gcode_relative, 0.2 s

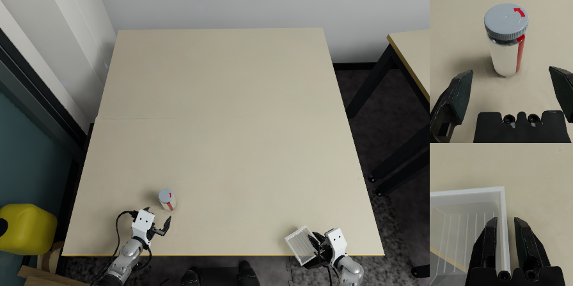R 268 -328 37, 76 41 -51, 42 -90 -10, 17. L 346 210 96, 83 -36 -43, -39 -92 1, 82. Camera 79 6 1070, 49 0 -87, -3 -100 -1

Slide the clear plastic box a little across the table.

T1 G91 G1 X1.0 Y0.6 Z-0.8 A0.0 B0.0 C0.0 S16.8
